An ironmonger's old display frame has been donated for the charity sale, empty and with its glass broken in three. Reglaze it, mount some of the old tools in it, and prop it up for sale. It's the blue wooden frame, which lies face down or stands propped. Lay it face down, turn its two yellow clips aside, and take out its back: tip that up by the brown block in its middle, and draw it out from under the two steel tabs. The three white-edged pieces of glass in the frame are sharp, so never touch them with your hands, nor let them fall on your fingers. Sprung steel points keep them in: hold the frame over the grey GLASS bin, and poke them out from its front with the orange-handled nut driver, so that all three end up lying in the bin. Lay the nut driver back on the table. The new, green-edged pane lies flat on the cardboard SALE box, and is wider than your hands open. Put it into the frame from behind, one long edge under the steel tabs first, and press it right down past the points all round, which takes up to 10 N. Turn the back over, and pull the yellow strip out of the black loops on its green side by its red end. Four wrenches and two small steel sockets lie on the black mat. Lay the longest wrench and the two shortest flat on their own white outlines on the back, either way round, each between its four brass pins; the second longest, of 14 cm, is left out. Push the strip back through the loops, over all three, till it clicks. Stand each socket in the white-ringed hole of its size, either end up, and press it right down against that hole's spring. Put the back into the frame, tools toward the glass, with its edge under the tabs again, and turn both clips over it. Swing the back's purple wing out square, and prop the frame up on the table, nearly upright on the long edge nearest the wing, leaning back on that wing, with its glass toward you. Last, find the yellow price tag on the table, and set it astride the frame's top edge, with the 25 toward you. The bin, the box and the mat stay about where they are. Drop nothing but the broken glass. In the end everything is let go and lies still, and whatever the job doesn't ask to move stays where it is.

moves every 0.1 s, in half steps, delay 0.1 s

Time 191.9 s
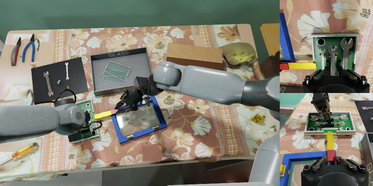C567 R475724324436575482472498596020e602634302 L442724315492597525404500471016e405581265

L500428502
L500452504
L502482504
hold
hold
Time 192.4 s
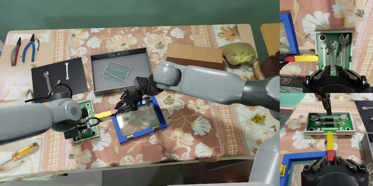C567 R475724324436575482472498596020e602634302 L442714315492596525404500471016e405576257

hold
L497500508e502502502
L491504529e505504513
L482510561502502498500e510510525
L469516589e512516537
L455520608502502500500e517522548
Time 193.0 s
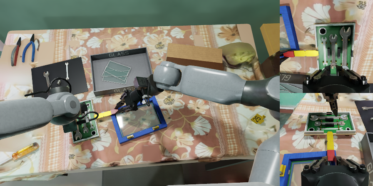C567 R475724324436575482472498596020e602634302 L441716322493597525404501472016e406577260

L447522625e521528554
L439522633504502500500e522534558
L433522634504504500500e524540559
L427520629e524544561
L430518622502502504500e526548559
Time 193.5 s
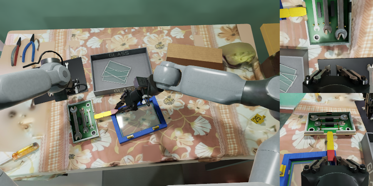C567 R475724324436575482472498596020e602634302 L428722351496596526403502476016e411585274

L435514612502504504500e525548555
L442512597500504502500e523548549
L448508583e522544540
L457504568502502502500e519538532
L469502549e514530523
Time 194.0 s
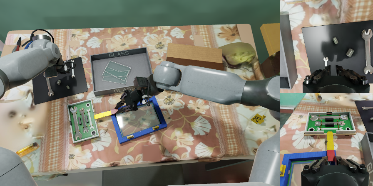C567 R475724324436575482472498596020e602634302 L415725374495597525402501479016e417596285

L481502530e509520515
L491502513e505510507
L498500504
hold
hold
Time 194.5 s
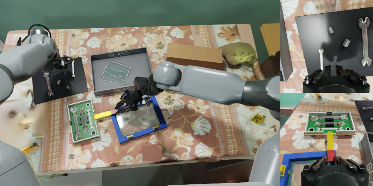C567 R475724324436575482472498596020e602634302 L412726379495596526402500479016e418599288

hold
L515502508500502502500
L531506513
L541506516
L533506515
L523504512
L511510507
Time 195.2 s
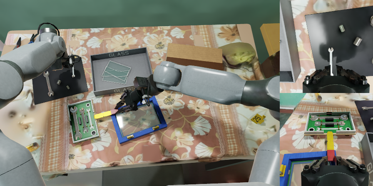C567 R475724324436575482472498596020e602634302 L419727382495597525402500480016e422600291

L502514504
L500516502e511508509
L500516502e511508509
L498516502
L498516500
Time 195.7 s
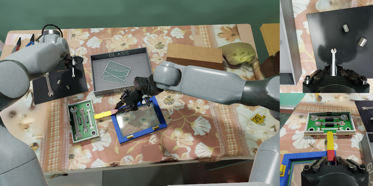C567 R475724324436575482472498596020e602634302 L420730382494597526402500480016e424602292

L500512502
L500506502
L500506500
L500506498
L500506498
L500506498
L500506498
L500506498
L500506498
L500506498498502500485
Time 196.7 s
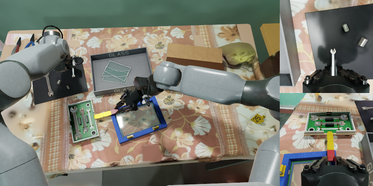C567 R475724324436575482472498596020e602634302 L420731383494596526402499480016e424603293

L500506496498502500485
L502504496498500498492
L502502496
L502502498
L502504498
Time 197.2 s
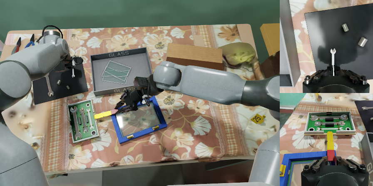C567 R475724324436575482472498596020e602634302 L420731383495597526402500481005e424603293

L500504498
L500502496
L500482496
L500462496
L498432502
L498416502
L511412475
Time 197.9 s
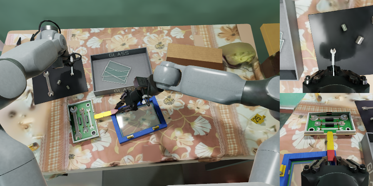C567 R475724324436575482472498596020e602634302 L421723382495597525402500481005e424597290

L521416448
L529420431
L529420429
L529418429
L531420431e511424429
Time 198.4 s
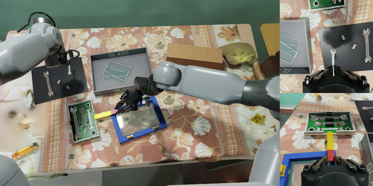C567 R475724324436575482472498596020e602634302 L426702369495597525402500481005e423579276

L531420431e513428425
L529418431
L516450457
L506484484
L499502494
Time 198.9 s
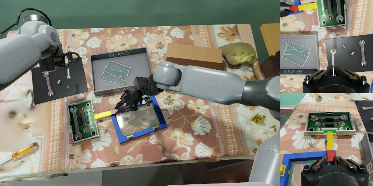C567 R475724324436575482472498596020e602634302 L432685356495597526402500481005e425565262

hold
hold
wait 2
L504506496e502500500
L516528485e502502504
L529556469502498500497e503506510
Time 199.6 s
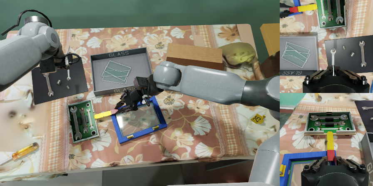C567 R475724324436575482472498596020e602634302 L433686355495597526402500481005e425565262

L544582446e505508515
L552596425498496498497e504510519
L553598409498494498497e504512520
L549596392496494500497e504512520
L543586386496496500497e506514521
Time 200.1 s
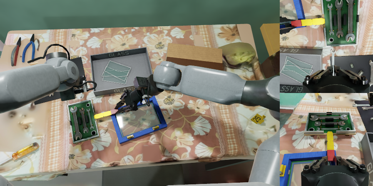C567 R475724324436575482472498596020e602634302 L442706341494596528403501476005e426567265

L535572387496496502497e506512521
L526556398496494502497e504512519
L520540418496496502497e503510514
L511524447e503506508
L506510477e502502504
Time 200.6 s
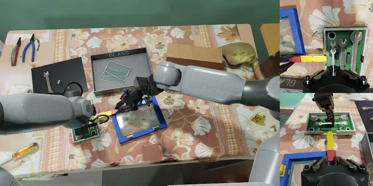C567 R475724324436575482472498596020e602634302 L449720319492596526404500471005e426570269

L503504494
hold
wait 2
L500506500
L500512500
L500512500
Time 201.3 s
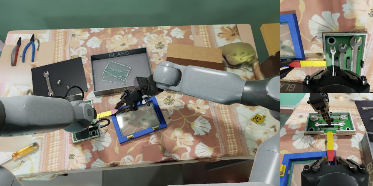C567 R475724324436575482472498596020e602634302 L449721317492596525404499471005e426570270

L500508502e483512504
L498504504e480512500
L498504504
L500502504
L503502506
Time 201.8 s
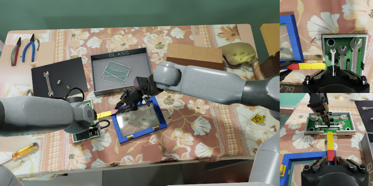C567 R475724324436575482472498596020e602634302 L449723316492596525404499472005e424573271

L501502506
L498502504
L498504504
L498506502
L500508502e489512505
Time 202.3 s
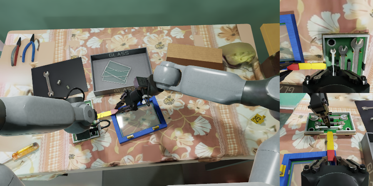C567 R475724324436575482472498596020e602634302 L449724316492596525404499471005e424573272

L500510502e489512507
L498506502
hold
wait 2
L500500502500498500514
L500500502500498500507
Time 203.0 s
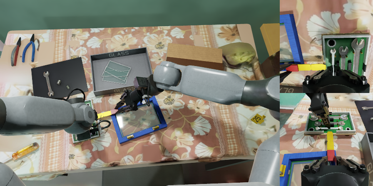C567 R475724324436575482472498596020e602634302 L449725316492596525404499471005e423575273

hold
hold
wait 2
L500486500
L500472500
L500446500
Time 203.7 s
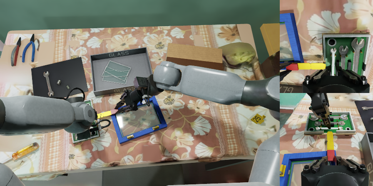C567 R475724324436575482472498596020e602634302 L449724317491596525404499470011e423574272

L502430498
L504452502
L504482500
L501500494
L500500496
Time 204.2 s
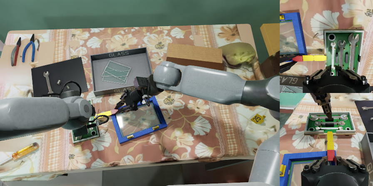C567 R475724324436575482472498596020e602634302 L449714317491596526404499470011e422568263

hold
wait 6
L488502501498502498500e494500495
L454510497492502497500e479502486
L408520491486500497500e464506478
L384524478482498494500e458508474
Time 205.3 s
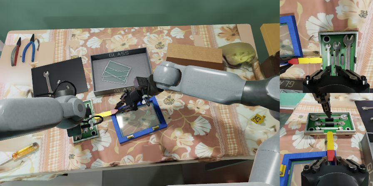C567 R475724324436575482472498596020e602634302 L443716315494598521404500473011e419568262

L385524465482496496500e461508472
L416516472488494499500e474506481
L463506488494496499500e489502491
L490498503
L497498506
